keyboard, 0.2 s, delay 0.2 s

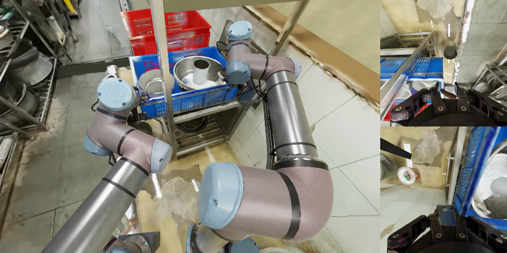R 264 513 561, 31 94 16, -44 -1 90, 46. L -228 485 427, -22 76 61, -95 -2 -31, 45. Camera 1432, 4 85 53, 100 -4 0

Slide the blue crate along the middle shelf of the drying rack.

R> f1 w6 x2 L> f2 w4 x2
